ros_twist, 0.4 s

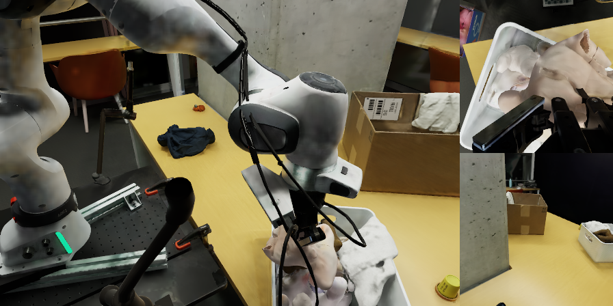R 443 -393 292, 0 0 -100, 15 99 0, 17. Camera 116 -721 803, 39 74 -55, 88 -47 0

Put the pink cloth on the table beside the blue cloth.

twist: {linear: {x: 0.040, y: 0.142, z: 0.000}, angular: {x: 0.01, y: -0.01, z: 0.06}}
gripper: {position: 0.000}
